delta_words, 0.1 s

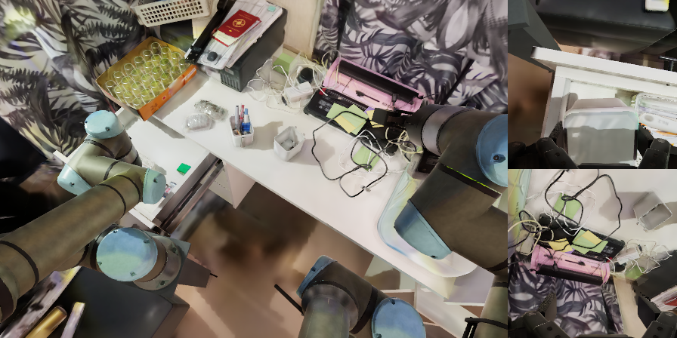R 314 488 348, 7 73 68, -99 -4 15, 87. L -376 845 338, -8 99 -8, -91 -4 42, 75. Camera 881, 0 91 42, 100 0 0

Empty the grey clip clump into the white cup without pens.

R left 68 down 20 away 30 tipaway 7 ccw 3 tipright 1 open 1 L right 34 up 39 away 25 tipnear 6 ccw 15 tipleft 10 close 41
